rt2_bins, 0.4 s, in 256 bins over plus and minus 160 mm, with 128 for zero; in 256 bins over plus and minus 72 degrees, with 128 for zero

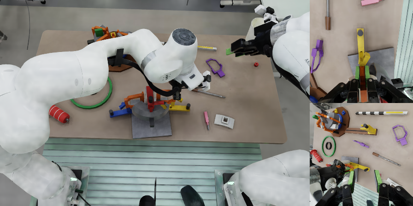R 400 -279 327, 30 51 -80, 20 -86 -47, 39. L 319 -85 151, -1 -1 -100, -100 2 1, 13. Camera -150 0 1036, 44 0 -90, 2 -100 1

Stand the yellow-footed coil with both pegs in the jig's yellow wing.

0 129 128 128 128 128 128 132 128 129 125 128 128 128 254
